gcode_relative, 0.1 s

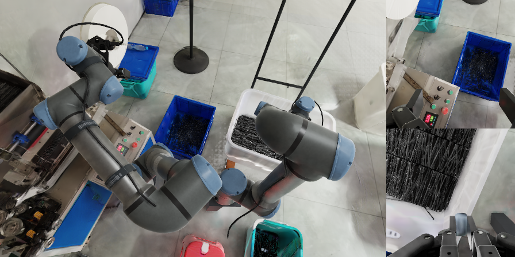R 328 -547 735, 0 0 -100, -100 -2 0, 15. L 369 284 1124, 48 0 -88, 1 -100 1, 87. Camera -197 -46 1778, 46 0 -89, 3 -100 2

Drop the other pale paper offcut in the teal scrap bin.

T1 G91 G1 X-34.8 Y-27.3 Z-8.2 A0.0 B-0.1 C-0.8 S0.0
